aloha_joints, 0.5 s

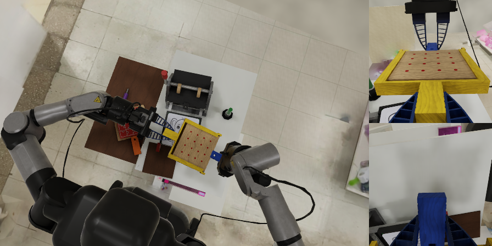R joints -113 -88 91 -109 58 -77 -137, 341 -210 160, 0 18 -98, -100 1 0, 29. L joints -47 70 -42 -111 -33 -42 -13, 342 -2 197, -1 -98 -20, -100 1 0, 29. Camera 228 -119 1245, 16 8 -98, 41 -91 0
[-0.819, 1.219, -0.728, -1.940, -0.581, -0.730, -0.225, 0.28, -1.969, -1.539, 1.592, -1.905, 1.016, -1.336, -2.387, 0.28]

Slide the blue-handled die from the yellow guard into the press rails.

[-0.790, 1.252, -0.693, -1.933, -0.550, -0.766, -0.202, 0.00, -1.955, -1.570, 1.603, -1.899, 1.023, -1.345, -2.419, 0.00]
